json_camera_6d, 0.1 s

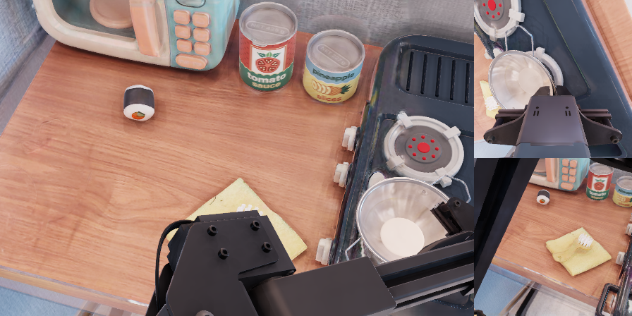R 188 86 556, -26 27 93, 62 78 -6, 6. Camera 594, 0 -55 -84
{"arm": {"position": [0.188, 0.086, 0.556], "rotation": [0.741, -0.560, 0.370, 0.620, 0.782, -0.058], "gripper": 0.006}}

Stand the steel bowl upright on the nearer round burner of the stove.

{"arm": {"position": [0.189, 0.092, 0.558], "rotation": [0.741, -0.556, 0.377, 0.617, 0.785, -0.055], "gripper": 0.026}}
